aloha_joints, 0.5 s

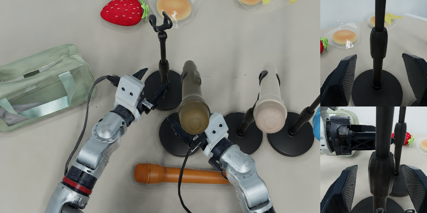R joints -30 -16 13 -10 21 29 23, 373 5 120, 69 72 -7, 72 -69 -2, 54. L joints -45 32 -23 13 -45 15 -6, 450 67 127, 83 -55 -10, -55 -84 5, 54. Camera 59 35 903, 38 2 -92, 5 -100 0
[-0.777, 0.566, -0.400, 0.228, -0.787, 0.270, -0.096, 0.66, -0.524, -0.288, 0.231, -0.181, 0.372, 0.501, 0.393, 0.65]

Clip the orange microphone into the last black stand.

[-0.777, 0.566, -0.400, 0.228, -0.787, 0.270, -0.096, 0.65, -0.409, -0.556, 0.138, -0.478, 0.499, 0.721, 0.535, 0.66]
